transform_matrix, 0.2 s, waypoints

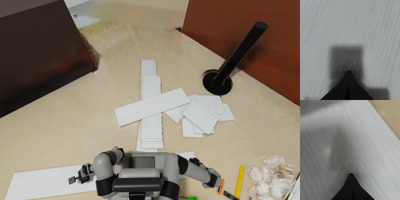R 120 -406 20, 29 65 -71, 92 -40 1, 0. L 15 511 20, -23 51 -83, 91 42 1, 0. Camera 34 -36 1331, 49 -3 -87, -2 -100 2
right matrix: 0.280 0.916 0.287 0.120 0.650 -0.401 0.646 -0.406 0.707 0.006 -0.707 0.020; gripper: 0.000
left matrix: -0.354 0.906 -0.231 0.015 0.751 0.423 0.507 0.511 0.557 0.006 -0.830 0.020; gripper: 0.000

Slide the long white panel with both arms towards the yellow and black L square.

right matrix: 0.326 0.894 0.306 0.122 0.653 -0.448 0.611 -0.422 0.684 0.001 -0.730 0.018
left matrix: -0.368 0.902 -0.225 0.019 0.767 0.431 0.475 0.488 0.526 0.002 -0.851 0.012
